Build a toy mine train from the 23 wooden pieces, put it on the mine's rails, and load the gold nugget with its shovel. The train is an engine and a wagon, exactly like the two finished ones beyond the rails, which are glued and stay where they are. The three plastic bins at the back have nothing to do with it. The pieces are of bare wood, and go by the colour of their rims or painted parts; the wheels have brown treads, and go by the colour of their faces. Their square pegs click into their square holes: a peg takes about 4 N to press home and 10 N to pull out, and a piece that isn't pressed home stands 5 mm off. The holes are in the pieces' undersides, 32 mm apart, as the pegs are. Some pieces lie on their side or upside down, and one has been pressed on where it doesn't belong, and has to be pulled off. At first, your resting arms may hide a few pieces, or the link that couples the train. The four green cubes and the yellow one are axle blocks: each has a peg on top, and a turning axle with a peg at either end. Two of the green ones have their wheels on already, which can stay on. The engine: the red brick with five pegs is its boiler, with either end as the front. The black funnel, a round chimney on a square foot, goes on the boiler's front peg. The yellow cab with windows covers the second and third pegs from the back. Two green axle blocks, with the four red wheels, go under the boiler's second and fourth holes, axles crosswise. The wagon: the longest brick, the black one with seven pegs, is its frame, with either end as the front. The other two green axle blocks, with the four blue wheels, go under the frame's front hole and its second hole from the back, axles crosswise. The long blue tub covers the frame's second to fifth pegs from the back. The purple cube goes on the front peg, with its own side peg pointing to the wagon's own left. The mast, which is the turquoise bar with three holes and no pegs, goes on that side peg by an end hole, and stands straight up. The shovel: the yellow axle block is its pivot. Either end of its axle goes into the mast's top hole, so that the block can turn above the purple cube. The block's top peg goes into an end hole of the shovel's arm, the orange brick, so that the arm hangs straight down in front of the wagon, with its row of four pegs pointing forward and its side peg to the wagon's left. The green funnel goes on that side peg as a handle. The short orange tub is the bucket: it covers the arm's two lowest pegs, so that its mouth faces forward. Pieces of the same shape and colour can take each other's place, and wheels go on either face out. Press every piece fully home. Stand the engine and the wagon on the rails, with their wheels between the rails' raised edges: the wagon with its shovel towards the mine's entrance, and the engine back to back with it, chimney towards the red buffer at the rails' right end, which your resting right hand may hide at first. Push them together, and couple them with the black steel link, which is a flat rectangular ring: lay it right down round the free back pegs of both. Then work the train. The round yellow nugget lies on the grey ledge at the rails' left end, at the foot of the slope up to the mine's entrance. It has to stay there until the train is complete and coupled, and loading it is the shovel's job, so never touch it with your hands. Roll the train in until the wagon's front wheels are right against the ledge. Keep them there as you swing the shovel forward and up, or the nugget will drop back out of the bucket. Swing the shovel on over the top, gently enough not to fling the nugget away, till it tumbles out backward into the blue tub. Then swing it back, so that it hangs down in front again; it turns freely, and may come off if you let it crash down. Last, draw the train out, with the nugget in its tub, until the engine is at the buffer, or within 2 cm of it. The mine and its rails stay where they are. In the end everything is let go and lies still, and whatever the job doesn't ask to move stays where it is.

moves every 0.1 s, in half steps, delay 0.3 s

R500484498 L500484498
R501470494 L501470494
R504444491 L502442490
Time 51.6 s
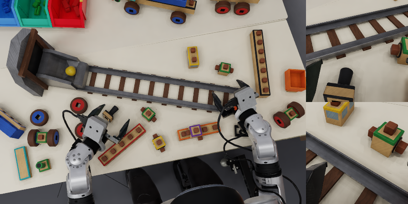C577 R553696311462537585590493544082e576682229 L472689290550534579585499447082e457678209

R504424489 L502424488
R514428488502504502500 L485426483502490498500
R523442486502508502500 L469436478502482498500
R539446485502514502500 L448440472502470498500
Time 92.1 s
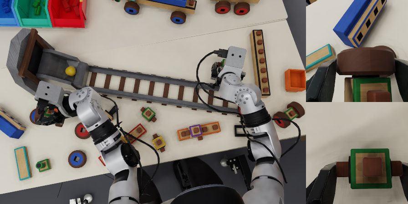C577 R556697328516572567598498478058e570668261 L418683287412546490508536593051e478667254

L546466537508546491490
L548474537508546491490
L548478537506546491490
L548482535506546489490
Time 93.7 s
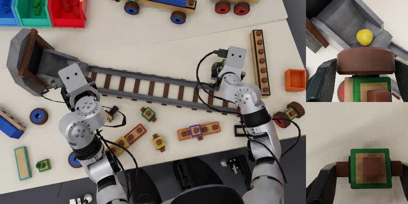C577 R556697328516572567598498478058e570668261 L445672308457562565588513545052e465666250

L551522534496538475490e459466489
L555526534495538471490
L562534538496538469490
L548534537495534473490
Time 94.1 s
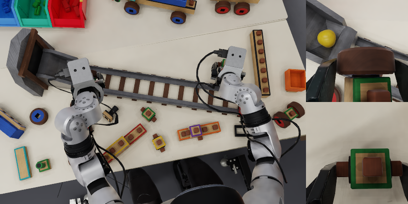C577 R556697328516572567598498478058e570668261 L453675313482568571598503521051e460662248

L539536533496530475490
L531534528496524477490
L522530522497518481490
L515516519501510486490
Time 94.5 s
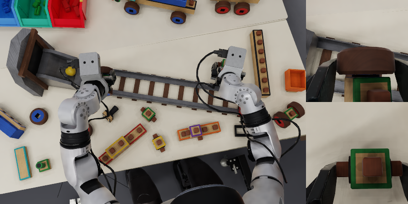C577 R556697328516572567598498478058e570668261 L464682319511573568599487498051e457657249

L511512516502508488490
L511508516504506491490
L507504516504504491490
L508502514503502492490
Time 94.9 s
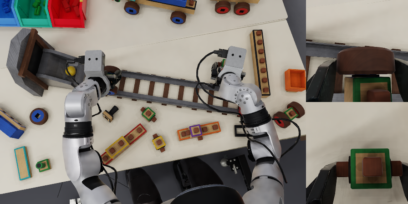C577 R556697328516572567598498478058e570668261 L468689321524574563597478488051e458654251

L506500513503502492490
L508498514503502492490
L507498516503502492490
L506496513505502493490
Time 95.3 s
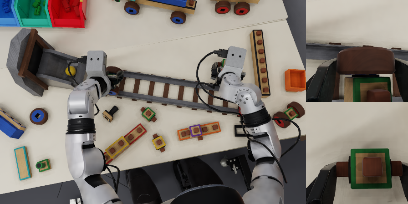C577 R556697328516572567598498478058e570668261 L469693322529574561596475485052e460654253

L504492511505500495490
L503486509505498495490
L503486509505498495490
L503486509505498495490
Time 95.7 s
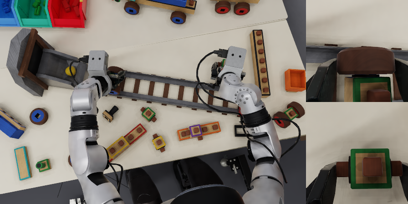C577 R556697328516572567598498478058e570668261 L470695323531574560595473483052e462653254

L503486509505498495490
L503488507505498495490
L501490504
L501494504
hold
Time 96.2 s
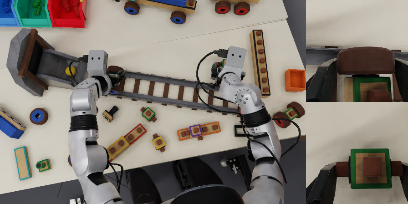C577 R556697328516572567598498478058e570668261 L470694323532573561595472484052e462653254

hold
hold
hold
L502506500
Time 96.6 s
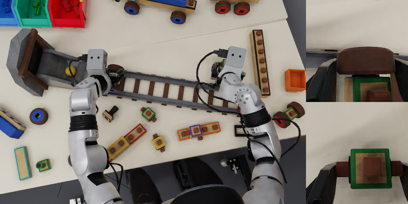C577 R556697328516572567598498478058e570668261 L470693324532572562595472484052e462653254

L504512503
L504512501
L500516500
L498516500
L498516498
L498516498
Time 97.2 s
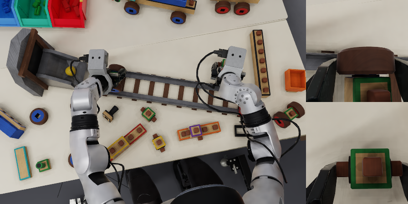C577 R556697328516572567598498478058e570668261 L471694324533571562594470483052e462653254

L498520498
L498516498
L496512497
L498508498
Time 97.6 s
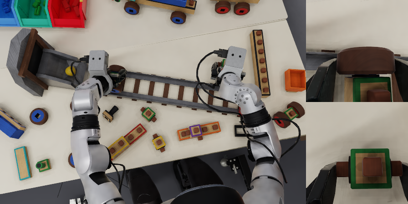C577 R556697328516572567598498478058e570668261 L471696325533570563594470483052e463654254

L498506498
L500504498
L500506498
L500504498
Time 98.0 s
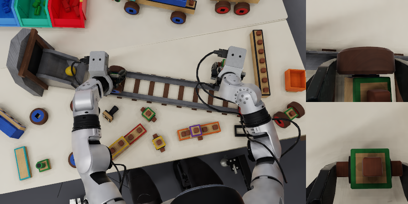C577 R556697328516572567598498478058e570668261 L471697325533571563594470484052e463654255

L498504498
hold
hold
hold
hold
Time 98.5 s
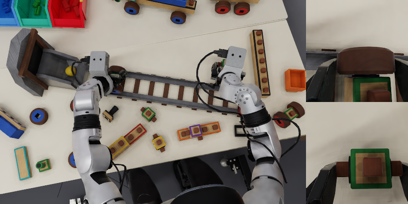C577 R556697328516572567598498478058e570668261 L471697324533571562594471483052e463654255

L500500500500502500514
L500500500500502500511
L498500500500500500509
L502496502
L502496502
hold
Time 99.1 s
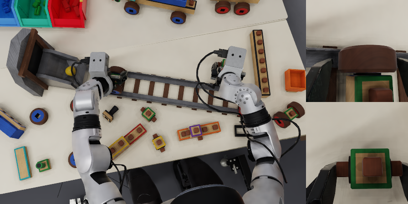C577 R556697328516572567598498478058e570668261 L471698324533572562594471483061e463654255

L496488491
L489476480
L486458463
L486446453
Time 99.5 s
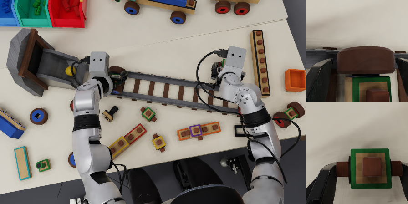C577 R556697328516572567598498478058e570668261 L471697324532571562594472483061e463655254

R492494497501494508490 L503442460507508497500
R483488491503488517490 L524448470514514499500
R472478485505478527490 L541448475522520500500
R464470483506474534490 L541442473528524501500
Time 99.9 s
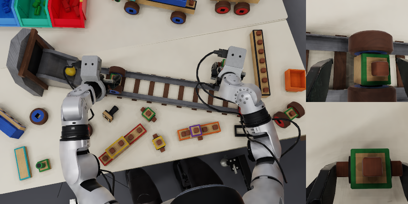C577 R556697328516573567598498478058e570668261 L466691318531572562595473484061e456656248

R460466483508472536490 L543440473532526502500
R459464480507472538490 L543444473532524502500
R461464481507472538490 L545446476534524502500
R461464481507470538490 L543450477534524502500
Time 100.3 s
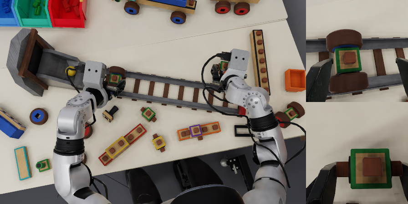C577 R552694325498572569599513489058e574669258 L472683313538565566592477470061e451658242

R461464479507470538490 L542454479534524502500
R463464479507470538490 L540460481534524502500
R463464479507472540490 L538464482534522504500
R463464477505472540490e502508490 L537468484534522504500
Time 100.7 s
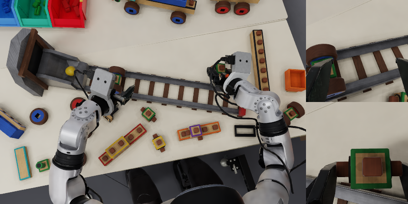C577 R546689322472566569594534506058e578669256 L480675309547553570587486452061e448659237

R465464477505472538490e497510493 L541472485534522504500
R467466478505472538490 L541480485532522504500
R473470479506474536490 L545486486532524504500
R470472476505474538490 L547488486532524504500
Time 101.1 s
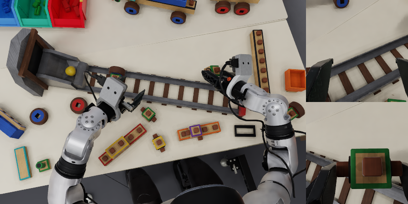C577 R539684318446554564581554523058e580669253 L488670305557540571579498438061e448661233

R469470478506474536490 L549492489532524504500
R469470478506474536490 L551496489532522504500
R469470478505474538490 L554500492532522504500
R467470478505472538490 L556502492530522505500
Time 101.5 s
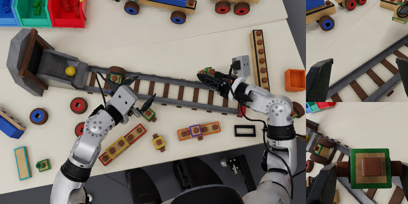C577 R533678314426538555563568537058e579670253 L496667303567528569569512428061e448664232

R478480486502482525490 L535504496520514504500
R482484489503484519490 L531504499516512503500
R482484487503486519490 L528504501516510503500
R482484487503486519490 L533504500516510503500
